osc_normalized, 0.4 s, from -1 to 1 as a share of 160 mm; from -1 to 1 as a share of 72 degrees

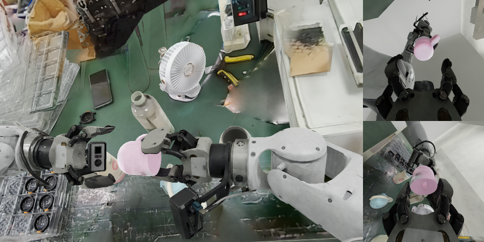R 298 -5 315, -1 100 0, 50 1 86, 68. L 297 76 314, -1 -100 0, 91 -1 42, 89. Camera 147 -205 759, 43 29 -85, 14 -96 -26

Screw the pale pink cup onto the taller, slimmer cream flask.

[0.002, -0.001, 0.001, 0.000, -0.002, -0.001, 0.55, 0.004, -0.158, -0.001, -0.023, -0.004, 0.026, -0.47]
